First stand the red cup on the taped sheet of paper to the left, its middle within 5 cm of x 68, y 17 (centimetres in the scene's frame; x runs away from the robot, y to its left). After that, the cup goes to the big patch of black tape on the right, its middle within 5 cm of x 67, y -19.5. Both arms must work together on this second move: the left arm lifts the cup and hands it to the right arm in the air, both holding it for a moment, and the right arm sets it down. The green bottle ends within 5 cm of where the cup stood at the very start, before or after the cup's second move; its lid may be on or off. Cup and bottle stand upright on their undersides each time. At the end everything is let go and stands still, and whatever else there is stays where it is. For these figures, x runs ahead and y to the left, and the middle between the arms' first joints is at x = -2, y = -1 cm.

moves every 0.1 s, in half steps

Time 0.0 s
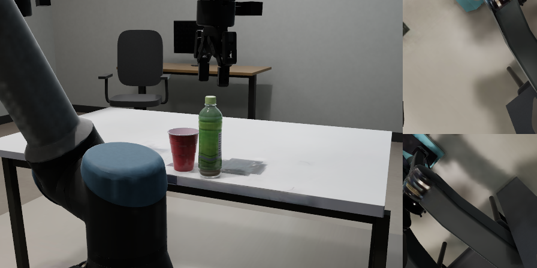C514 R504531478496600499540501408085 L390527530503600502541500409085

R505508520512486496500 L514510506502502495500
R508516538523470493500 L530522512503502487500
R511524553533458490500 L555542521506506477500
R511526553533456490500 L569552526508506471500
R513526552534458487500 L581564531510508466500
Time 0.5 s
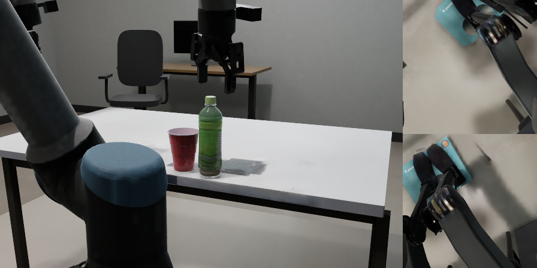C514 R506535488500598519562515423085 L400533534519598506538499408085

R513526552534458487500 L583566532509508464500
R510526551535458489500 L586570533509508464500
R511528553533456490500 L588570532509508464500
R510528551533456490500 L588572532511508463500
R511528553533456490500 L586572533510510462500
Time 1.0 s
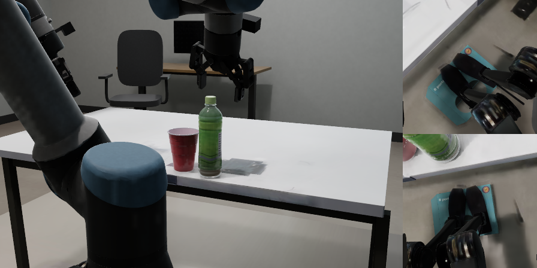C514 R509540500498589545585525454085 L421547542548587512531497405085

R510528551533456490500 L586572533510510462500
R511528553533458490500 L586570533508510462500
R510528551533458490500 L586572533509508464500
R508528552533458490500 L586570533509508464500
R508528552535456489500 L586572533511508463500
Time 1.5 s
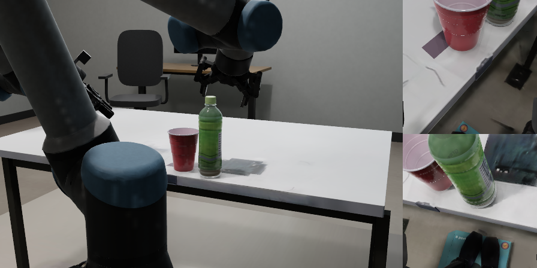C514 R511545513486575565597524492085 L441562550572567515523497403085

R510530551535456489500 L585570531511508463500
R510528551533456490500 L582568530509508464500
R509528549533458490500 L582564530509508464500
R509526549533458490500 L574558528506508468500
R509526549535458489500 L564552526506506472500
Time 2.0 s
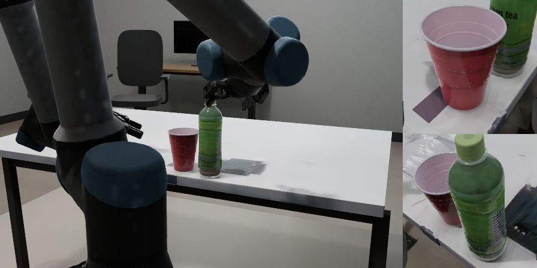C514 R513550524468558575594512531085 L460575557589543514516499401085

R510524551532458488500 L549542518505504479500
R510524551533458490500 L541536515504504482500
R506516530520474495500 L523522506502502490500
R502510513510488497500 L510514502
R497502499 L499506498
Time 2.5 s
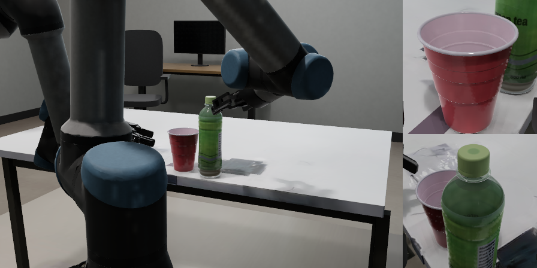C514 R515553532455547576586500552085 L467580560593533513514500401085

L499504498
R497502499 L499504498
R497502499 L499504498
R497502499 L499504498
R497502499 L499504498
L499504498
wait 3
R491516513 L514508502
R485530528 L531514504
R476548546 L554524509
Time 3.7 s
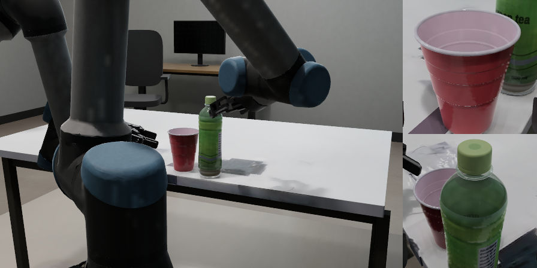C514 R513557535455547576586499552085 L470582560593534513514500401085

R471556555 L564528511
R467564559 L571532512
R466564557 L570530510
R468558552 L563528509
R472552547 L554524509
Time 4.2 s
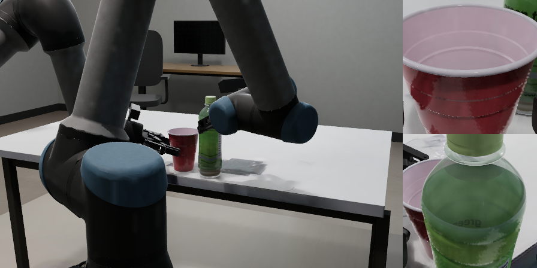C514 R506570547454547576586500552085 L485588562593534513514500401085

R480540537 L541520506
R486532530 L532516506
R495516516 L517508503
R499508507 L508504503
hold
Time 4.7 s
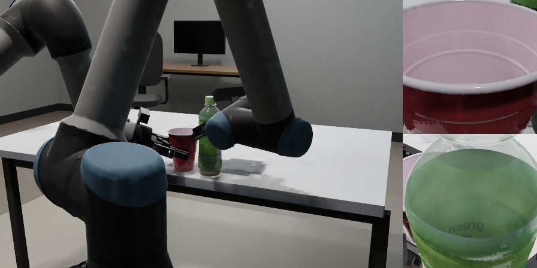C514 R503575552454547576586500552085 L490591563593534513514500401085

hold
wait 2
R503500501500500500460 L500500500500500500460
R503500501500500500460 L500500500500500500460
R503500501500500500460 L500500500500500500460
R503498501500500500460 L500498500500500500460
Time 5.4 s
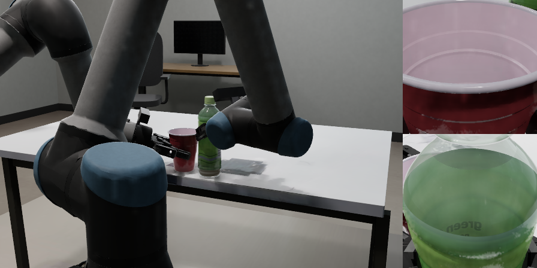C514 R503575552454547576585500552054 L490591563593534513514500401070

R503498501500500500460 L500500500500500500460
R500500500500500500460 L500500500500500500460
R500498500500502500460 L497474504500500500460
R500494500500502500460 L493448508
R496476502500506500490 L464430536500490500490
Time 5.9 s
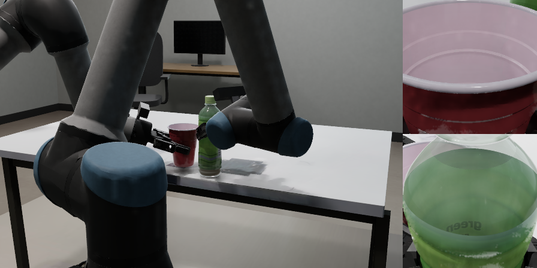C514 R504574552455547576586500551052 L489586564593534513515500401070

R492458506500508500490 L437430561500480500490
R480450514500522500490 L410454588500466500490
R472456521500532500490 L401476597500460500490
R462470528500540500490 L395494604502456499490
R458482532500540500490 L394494605502456499490
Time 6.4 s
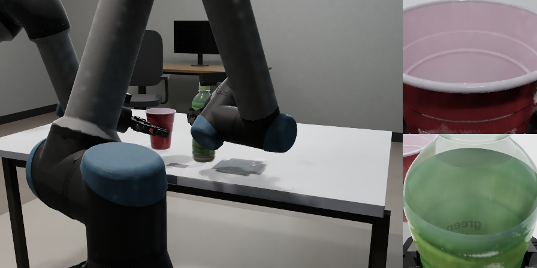C514 R499566556472547584595500532052 L469579584586534538540500409070

R454494534500540500490 L396494601502458499490
R454498532501542502490 L396498601500458500490
R455504531501536502490 L410502588500470500490
R455506531501532502490 L421508575500482500490
R462512526500518500490 L445518550
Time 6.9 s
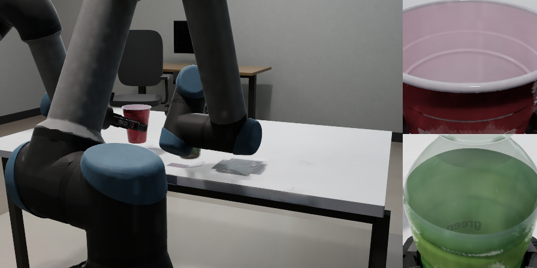C514 R490566564497547588600500503052 L449580604574535557561500421070

R468514521500508500490 L460526536
R483510511 L481520516
R491504504 L491508509
hold
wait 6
L500518500
